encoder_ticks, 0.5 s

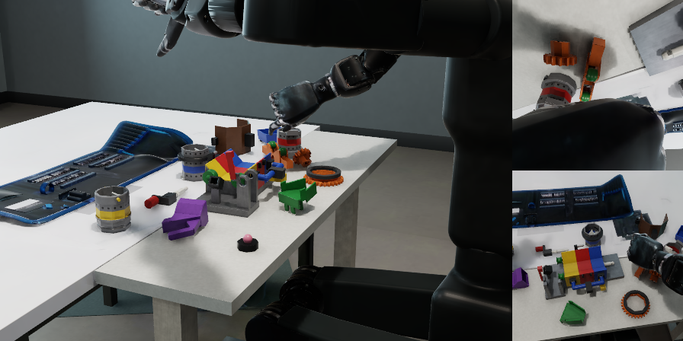R joints -70 -38 96 -9 -64 28 33, 511 -116 89, 49 -25 -83, 39 92 -4, 31, tips -33 86 168, -36 139 179, -33 94 115, -52 95 113, -70 99 108. L joints -75 79 -72 -6 17 0 9, 525 274 344, 61 -28 -75, 51 -59 63, 86, tips 2 72 167, 4 172 177, 14 99 111, 32 102 111, 50 107 111. Camera -226 1169 466, 50 -81 -30, -85 -53 0
1248,1617,3135,1951,1320,2366,2419,31,-33,86,168,-36,139,179,-33,94,115,-52,95,113,-70,99,108,1197,2945,1232,1985,2246,2043,2147,86,2,72,167,4,172,177,14,99,111,32,102,111,50,107,111

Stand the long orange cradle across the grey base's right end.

1497,1772,2958,1958,915,2358,2744,28,-33,86,168,-36,140,179,-33,94,115,-52,95,113,-70,99,108,1197,2945,1232,1985,2246,2043,2147,86,2,72,167,4,172,177,14,99,111,32,102,111,50,107,111
